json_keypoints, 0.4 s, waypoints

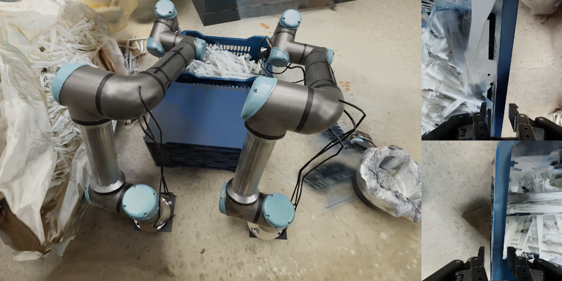R 734 -256 227, 38 -1 -93, 3 100 1, 37. L 744 204 231, 38 -1 -93, 2 100 0, 37. Camera -191 6 1010, 49 1 -87, 6 -100 2
{"right": {"points": [688.6, -255.8, 338.2, 733.0, -284.9, 226.9, 734.7, -228.0, 227.2]}, "left": {"points": [698.9, 205.6, 341.7, 744.9, 232.8, 230.6, 743.7, 175.8, 230.7]}}

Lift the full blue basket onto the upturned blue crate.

{"right": {"points": [689.7, -255.1, 334.7, 733.9, -280.2, 223.4, 734.9, -232.2, 223.3]}, "left": {"points": [700.1, 205.2, 334.3, 745.3, 228.4, 223.0, 744.2, 180.4, 222.9]}}
